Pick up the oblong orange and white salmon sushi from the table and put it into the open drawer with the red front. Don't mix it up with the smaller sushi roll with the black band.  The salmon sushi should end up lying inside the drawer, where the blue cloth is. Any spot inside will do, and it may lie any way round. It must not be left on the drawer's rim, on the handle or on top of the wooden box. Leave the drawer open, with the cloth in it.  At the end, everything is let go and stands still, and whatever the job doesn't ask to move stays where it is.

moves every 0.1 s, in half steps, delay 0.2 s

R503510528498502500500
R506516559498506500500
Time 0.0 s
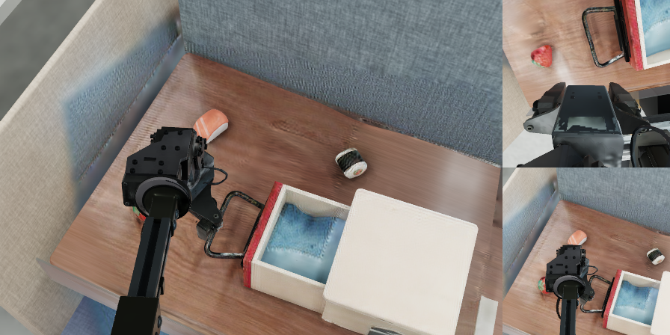C560 R482675335498600506421494561056

R508520563
R508522563498506498500
R509522569496508498500
R508520563496506500500
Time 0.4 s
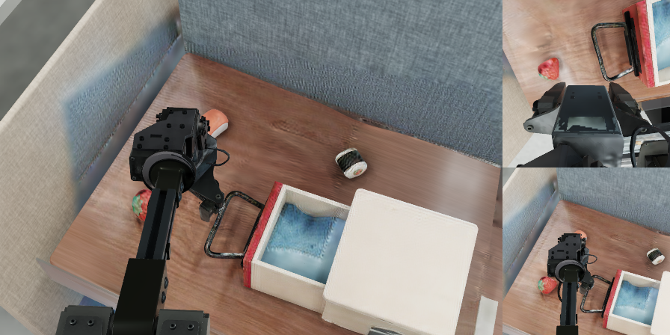C560 R483679345497600505422495563056

R510524561496506500500
R510524565496508498500
R512522563496506498500
R512526561496506498500
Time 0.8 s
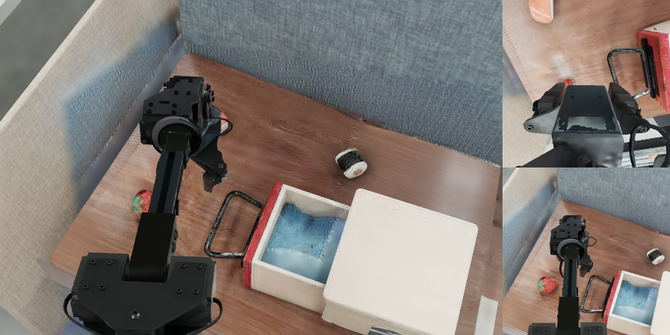C560 R483683358497600504425496566056

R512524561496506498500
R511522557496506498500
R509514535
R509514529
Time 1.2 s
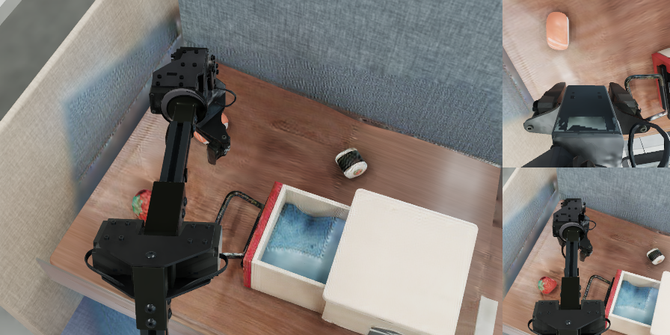C560 R484687370498600501426498568056

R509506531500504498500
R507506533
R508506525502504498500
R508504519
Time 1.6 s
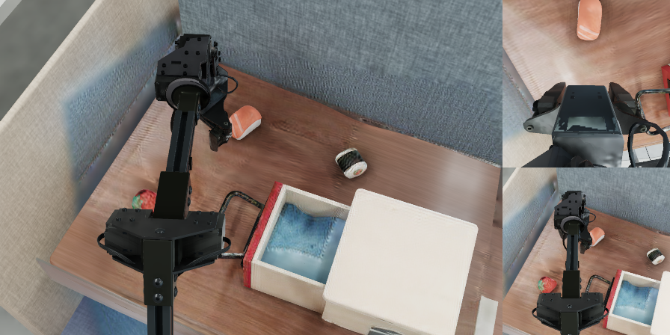C560 R485690376498600501427498569056

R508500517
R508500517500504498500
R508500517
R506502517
